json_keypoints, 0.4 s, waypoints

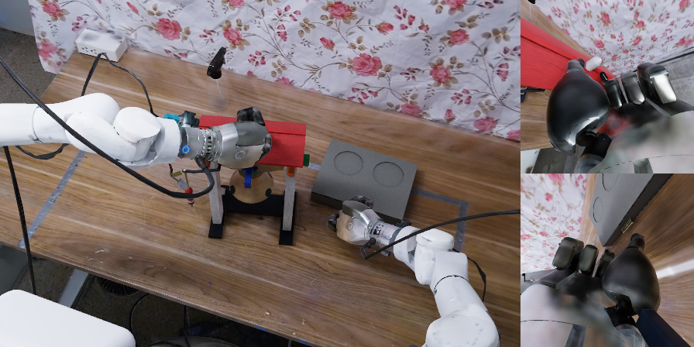R 612 -264 94, 59 2 -81, -11 -99 -11, 58, tips -4 -138 242, -4 -209 242, 9 -149 145, 31 -152 138, 49 -153 126. L 558 -20 410, 87 18 -46, 21 -98 1, 42, tips -36 146 228, -34 198 225, -17 159 128, 3 162 122, 21 171 111. Camera -113 -283 1311, 53 19 -83, 33 -94 0
{"right": {"points": [540.8, -266.8, 190.9, 616.2, -225.4, 98.6, 607.5, -302.3, 89.9], "thumb": [-4.0, -137.5, 241.7], "index": [-3.8, -208.9, 242.5], "middle": [9.2, -149.2, 145.0], "ring": [30.7, -151.9, 138.2], "little": [49.4, -153.0, 126.3]}, "left": {"points": [453.6, -40.9, 466.1, 564.1, -50.1, 410.8, 551.3, 10.7, 409.9], "thumb": [-36.1, 145.6, 227.7], "index": [-34.4, 198.1, 225.3], "middle": [-17.0, 158.7, 128.0], "ring": [3.2, 162.1, 122.1], "little": [20.7, 170.6, 110.8]}}

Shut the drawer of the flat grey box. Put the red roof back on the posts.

{"right": {"points": [540.9, -266.9, 191.1, 616.3, -224.3, 98.8, 607.5, -303.4, 89.9], "thumb": [-3.8, -138.4, 241.6], "index": [-3.7, -208.5, 242.5], "middle": [9.1, -149.3, 144.8]}, "left": {"points": [404.9, 8.0, 500.3, 517.1, -3.3, 447.9, 503.9, 60.4, 446.3], "index": [-34.1, 197.3, 225.1], "little": [20.6, 170.8, 110.7]}}
